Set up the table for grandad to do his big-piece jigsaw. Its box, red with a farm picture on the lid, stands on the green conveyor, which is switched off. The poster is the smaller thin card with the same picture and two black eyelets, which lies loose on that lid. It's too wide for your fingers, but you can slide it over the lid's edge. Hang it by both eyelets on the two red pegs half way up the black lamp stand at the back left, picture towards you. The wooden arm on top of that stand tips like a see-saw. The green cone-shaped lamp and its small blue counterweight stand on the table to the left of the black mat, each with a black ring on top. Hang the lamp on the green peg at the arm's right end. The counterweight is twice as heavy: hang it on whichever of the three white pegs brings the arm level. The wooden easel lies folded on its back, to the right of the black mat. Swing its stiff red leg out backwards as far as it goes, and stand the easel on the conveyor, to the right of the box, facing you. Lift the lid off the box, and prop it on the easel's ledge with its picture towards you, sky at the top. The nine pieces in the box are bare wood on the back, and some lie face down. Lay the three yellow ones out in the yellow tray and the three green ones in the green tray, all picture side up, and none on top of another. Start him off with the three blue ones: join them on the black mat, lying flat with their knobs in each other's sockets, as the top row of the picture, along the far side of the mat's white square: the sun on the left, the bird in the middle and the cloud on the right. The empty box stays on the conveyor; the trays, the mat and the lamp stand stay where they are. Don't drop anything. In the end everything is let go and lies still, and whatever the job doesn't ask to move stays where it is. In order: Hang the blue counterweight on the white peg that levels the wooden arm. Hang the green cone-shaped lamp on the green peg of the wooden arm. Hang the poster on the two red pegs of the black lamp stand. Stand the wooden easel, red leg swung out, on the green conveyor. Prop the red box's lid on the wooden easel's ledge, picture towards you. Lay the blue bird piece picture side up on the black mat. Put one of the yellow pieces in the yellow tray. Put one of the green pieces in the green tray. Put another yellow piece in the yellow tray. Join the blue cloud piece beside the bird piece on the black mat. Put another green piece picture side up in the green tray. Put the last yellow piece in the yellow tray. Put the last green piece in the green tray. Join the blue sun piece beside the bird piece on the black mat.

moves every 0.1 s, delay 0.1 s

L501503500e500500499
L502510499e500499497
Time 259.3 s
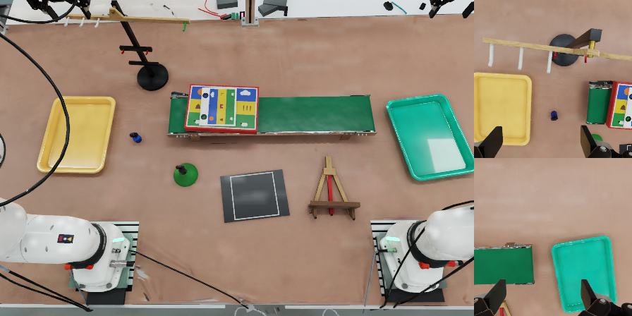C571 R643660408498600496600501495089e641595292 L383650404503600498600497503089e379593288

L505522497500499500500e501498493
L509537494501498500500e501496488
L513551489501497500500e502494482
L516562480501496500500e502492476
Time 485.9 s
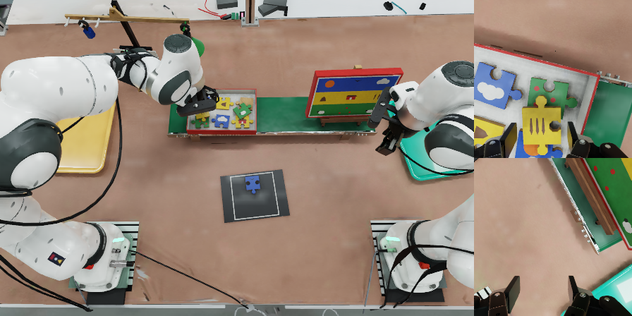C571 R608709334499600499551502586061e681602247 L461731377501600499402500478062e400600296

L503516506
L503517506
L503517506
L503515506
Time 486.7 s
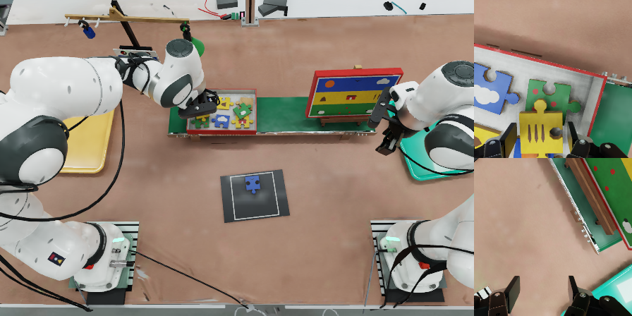C571 R608709334499600499551502586061e681602247 L461735377501600499402500479062e401602298

L503507505
L502505505
L502503505
L502501504500499501460
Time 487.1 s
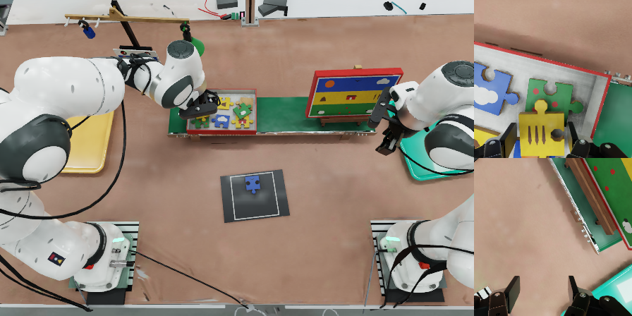C571 R608709334499600499551502586061e681602247 L461737378501600499402500478062e402603299

L501499502500499501460
L500498500500499501460
L500499497499500501460
L499500496499500501460
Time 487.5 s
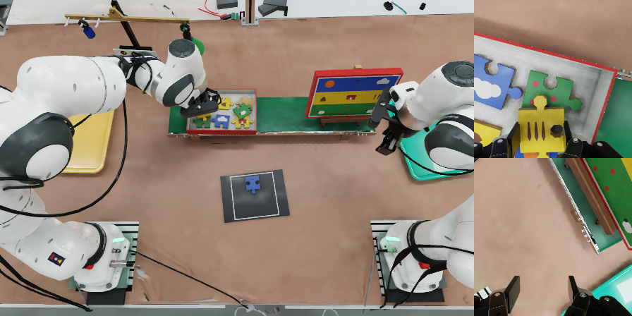C571 R608709334499600499551502586061e681602247 L462737379501600500403500477051e402603300

L499500496499500501460
L499499497
L499499497
L499499498
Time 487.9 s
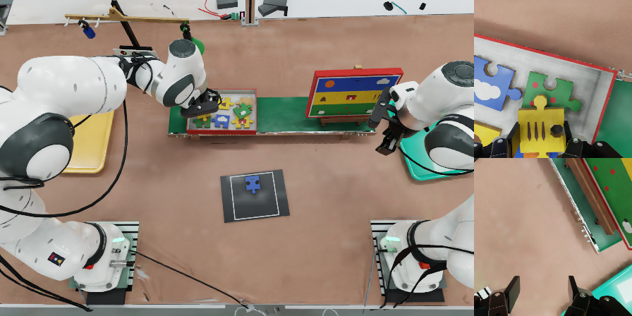C571 R608709334499600499551502586061e681602247 L462737379500600499403500477051e402603300

hold
hold
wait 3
R486500501500496499500 L500484499
R471500501501493499500 L500469499
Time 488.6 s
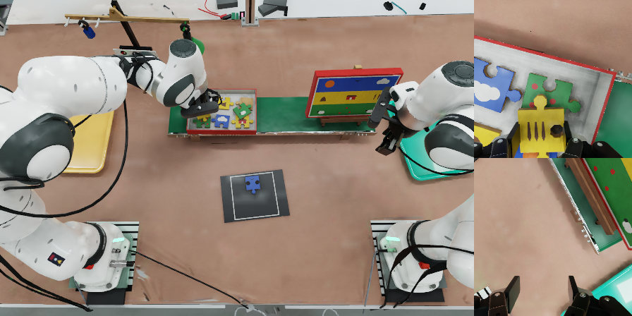C571 R608709334499600499551502586061e681601249 L462737378499600499403499477051e402603299

R459501502501490498500 L500455500
R463502503500491498500 L500457499
R459503504500491498500 L493456497501498498490
R455504505500491498500 L487458494500496498490
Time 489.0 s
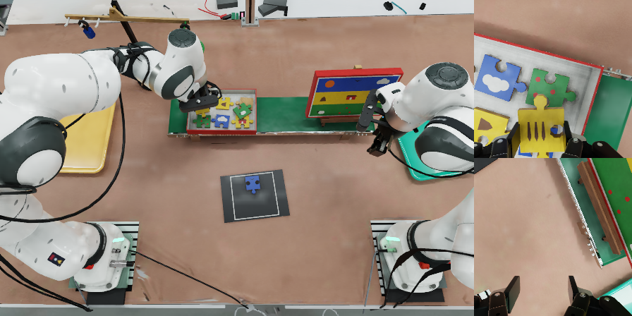C571 R598708333501600500541500591061e678599255 L462726380498600499403498477051e400600295

R449503504500490498500 L481458493500494498490
R460503503500492499500 L484468493499495498490
R459504504499492499500 L474481490499492497490
R458504504499491499500 L465493488499488497490
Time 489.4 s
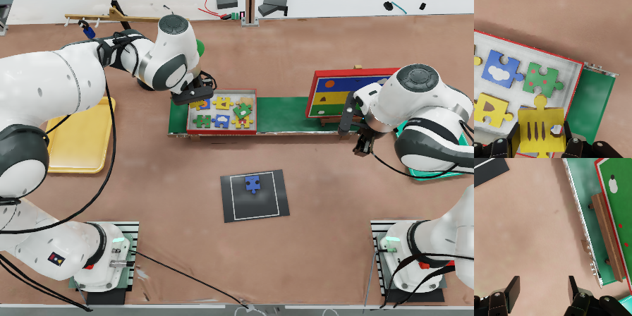C571 R586708334504600502533497594061e670595262 L457716380497600500404497472051e396597291

R452503504499489499500 L456502487499485496490
R460503504499491499500 L464502488499487496490
R458504506499490499500 L465501489501487495490
R457505508498489499500 L465501489502486495490
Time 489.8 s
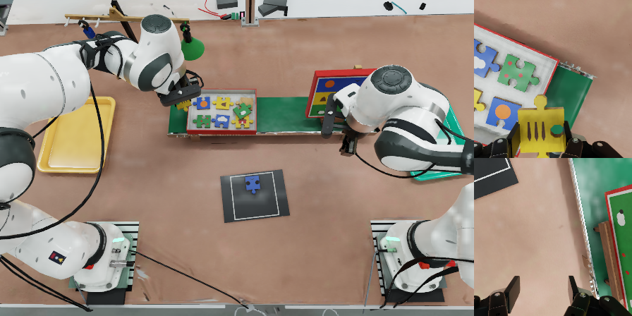C571 R575708334506600503524496597061e660592268 L444718379496600498408495460051e393594287

R452505510498487499500 L461502489502484495490
R460505509498490500500 L469501490502487495490
R459506512499490499500 L467500490502487495490
R458506514499489499500 L465500490502486495490
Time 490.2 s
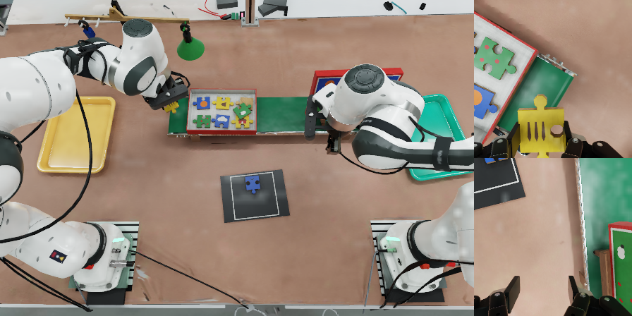C571 R564708336508600504514495599061e648590271 L432719377496600498414495448051e389593284

R454505516498488499500 L460501490502484495490
R462505514498490500500 L469501491502487495490
R461506517498490499500 L467501492502487495490
R461507520498489499500 L466501491503486495490
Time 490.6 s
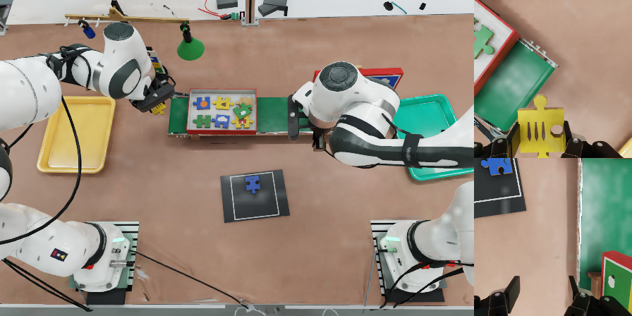C571 R553708340509599505503495600061e636590273 L420721376496600497422495438051e386591281

R457506522498488499500 L461502492503484495490
R465506519498491499500 L470500492503487495490
R465506522498491498500 L468500492503487495490
R465506523497490498500 L467500492503486495490
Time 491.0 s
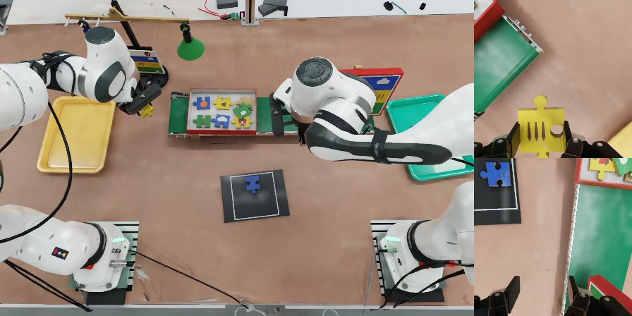C571 R544708344510599506494494600061e625591274 L409722375496600497430495429051e383591280

R462505526497488498500 L462501492503484495490
R469504522497491498500 L470500493503487496490
R468505524497491497500 L468500493504486496490
R467506526496490497500 L467501493504485496490
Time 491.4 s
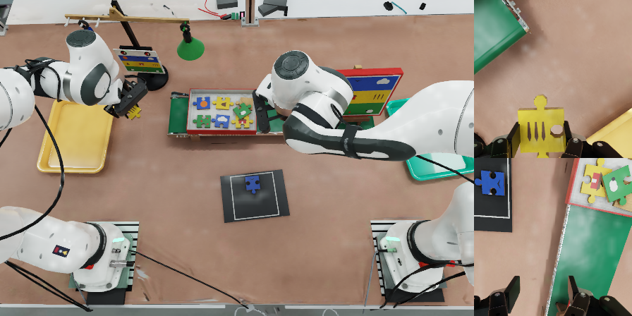C571 R533708350512599508482494598061e612595276 L396724373497600496442495419051e381590278

R464506530496489498500 L461501493504484496490
R471507527496491498500 L469500494504488496490
R471508529497491498500 L467500494504487497490
R469508530496490498500 L466500494504486497490
